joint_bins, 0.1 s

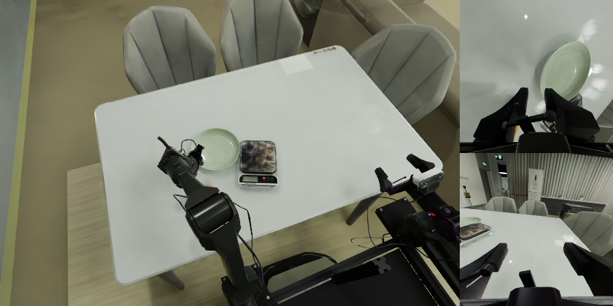R joints -2 -1 2 1 12 -5, 178 -287 162, 99 3 -16, 5 -99 10, 98. L joints 13 111 -75 -32 51 -8, 416 316 66, 28 -31 -91, 59 -69 42, 27. Camera -43 339 925, 48 -16 -86, -31 -95 0

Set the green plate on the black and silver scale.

128 128 128 128 128 128 255 128 129 128 128 127 128 68
